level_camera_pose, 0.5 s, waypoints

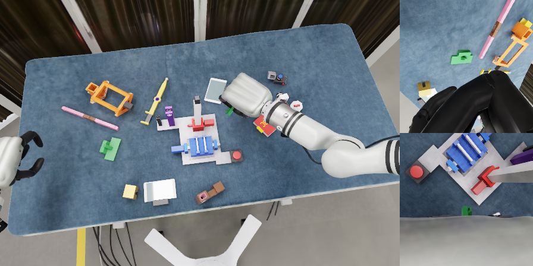R 90 633 315, -28 96 -4, -79 -20 58, 5, tips -14 100 100, -34 108 130, -30 86 77, -42 86 60, -61 81 54. L -376 581 172, 42 83 37, -3 -39 92, 25, tips 9 94 111, 33 117 141, 31 83 84, 45 84 67, 61 81 58. Camera 760, 0 93 36, 100 0 0
R522658329472596496421480558005t500500500i500500500m500500500r500500500l500500500 L406645293542583537497461592025t500500500i500500500m500500500r500500500l500500500

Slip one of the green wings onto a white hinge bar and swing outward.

R512661312487599510404485523000 L406645293542583537497460592032t500500499
